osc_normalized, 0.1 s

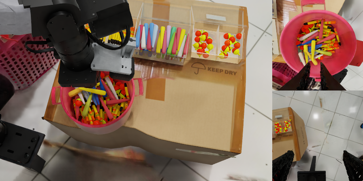R 273 -362 299, 45 -2 -89, -4 -100 1, 94. L 146 119 124, 0 -7 -100, -96 -29 2, 21. Camera -92 -57 720, 38 12 -92, 30 -95 0

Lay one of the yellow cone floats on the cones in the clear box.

[0.000, 0.000, 0.000, 0.000, 0.000, 0.000, -1.00, 0.003, -0.008, -0.025, 0.004, -0.007, -0.022, 0.55]
